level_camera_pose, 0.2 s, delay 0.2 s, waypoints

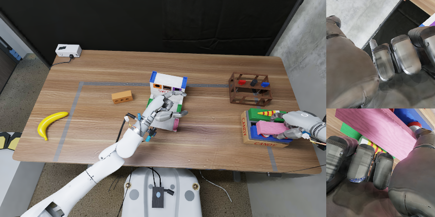R 484 698 265, 0 100 -1, -12 -1 -99, 52, tips -68 -135 231, -66 -199 232, -28 -145 132, -7 -147 129, 13 -153 122. L 87 604 331, 98 19 1, -1 0 100, 65, tips -74 131 220, -77 210 220, -33 152 123, -12 153 120, 8 159 113. Camera 848, 0 89 46, 100 0 0
R621674316500600499488499401052t500500500i500500500m500500500r500500500l500500500 L522651333598519501499500600065t500500500i500500500m500500500r500500500l500500500

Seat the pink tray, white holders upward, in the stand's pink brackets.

R603662319479598501490499400038 L525651333598517501499500600068i500499500
